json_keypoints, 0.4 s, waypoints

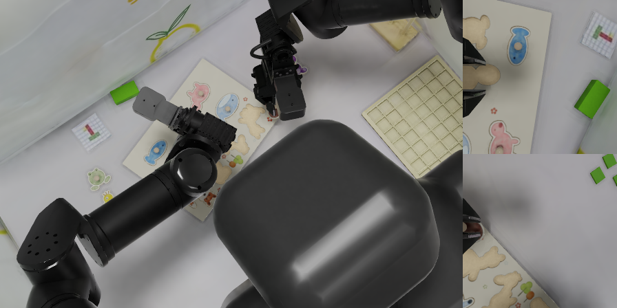R 289 -178 67, -34 15 -93, 41 91 0, 11. L 346 12 69, 23 12 -97, 45 -89 0, 26. Camera 115 66 1236, 13 -9 -99, -59 -81 0
{"right": {"points": [329.4, -196.5, 178.6, 282.6, -191.9, 67.2, 295.2, -164.0, 67.3]}, "left": {"points": [317.6, -2.4, 184.4, 356.0, -9.0, 68.5, 335.2, 32.4, 68.5]}}

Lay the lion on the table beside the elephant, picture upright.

{"right": {"points": [319.2, -228.3, 171.4, 275.0, -239.7, 60.0, 274.4, -219.7, 60.0]}, "left": {"points": [312.3, -39.6, 181.0, 353.3, -61.5, 67.8, 351.2, -13.7, 67.9]}}
